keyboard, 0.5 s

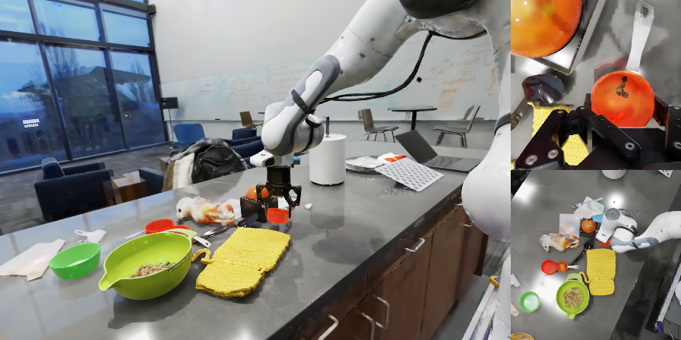R 49 359 773, -6 100 0, 98 6 -21, 71. Camera 412, -2 26 97, 100 7 0

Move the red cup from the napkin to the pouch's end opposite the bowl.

> a1 f11 x40
